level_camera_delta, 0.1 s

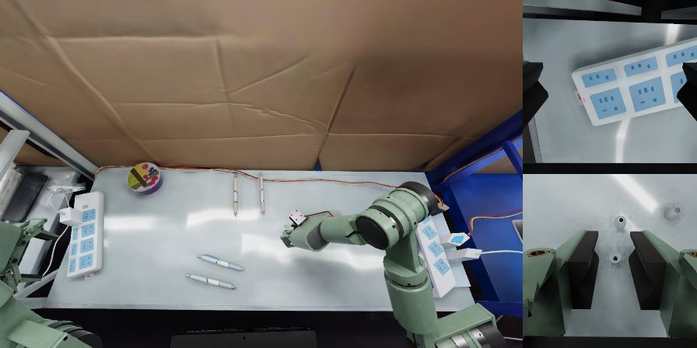R 100 618 151, -20 95 22, 77 1 64, 20. L -494 567 72, 0 100 1, -3 -1 100, 75. Camera 654, 2 88 47, 100 -2 0

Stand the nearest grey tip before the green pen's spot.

R500502500500500500501
